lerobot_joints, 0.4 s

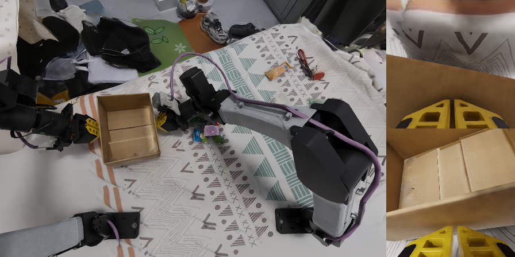R joints 42 133 90 -2 -58 -24, 302 152 61, -29 88 -38, 94 20 -26, 4. L joints 20 96 68 -73 31 -86, 265 318 108, 2 -54 -84, 95 29 -16, 4. Camera 138 48 551, 29 -1 -96, -2 -100 1
{"right_j1.pos": 42.0, "right_j2.pos": 133.4, "right_j3.pos": 90.0, "right_j4.pos": -1.8, "right_j5.pos": -58.1, "right_j6.pos": -24.1, "right_grip.pos": 4, "left_j1.pos": 20.5, "left_j2.pos": 96.2, "left_j3.pos": 68.1, "left_j4.pos": -73.2, "left_j5.pos": 30.9, "left_j6.pos": -85.7, "left_grip.pos": 4}

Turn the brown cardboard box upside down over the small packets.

{"right_j1.pos": 48.1, "right_j2.pos": 110.7, "right_j3.pos": 73.8, "right_j4.pos": 12.1, "right_j5.pos": -36.3, "right_j6.pos": -28.1, "right_grip.pos": 4, "left_j1.pos": 21.3, "left_j2.pos": 87.0, "left_j3.pos": 74.6, "left_j4.pos": -78.6, "left_j5.pos": 37.3, "left_j6.pos": -66.9, "left_grip.pos": 4}
